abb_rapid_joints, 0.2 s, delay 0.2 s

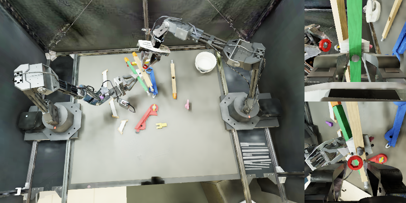R joints -34 21 -19 30 77 43, 192 14 222, -31 44 -84, 8 -87 -49, 27. L joints 13 10 59 -16 -66 97, 167 64 153, 48 -87 -6, -3 5 -100, 20. Camera -283 1 1022, 34 -1 -94, -5 -100 -1
T_ROB_R: MoveAbsJ [-34.1,21.5,-18.9,29.6,76.5,43.4], vmax, fine, tool0;
T_ROB_R: g_MoveTo 27.0;
T_ROB_L: MoveAbsJ [13.5,10.0,58.7,-16.0,-65.8,96.9], vmax, fine, tool0;
T_ROB_L: g_MoveTo 19.7;

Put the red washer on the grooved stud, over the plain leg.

T_ROB_R: MoveAbsJ [-35.2,24.1,-19.4,30.9,77.6,43.1], vmax, fine, tool0;
T_ROB_R: g_MoveTo 0.0;
T_ROB_L: g_MoveTo 0.0;
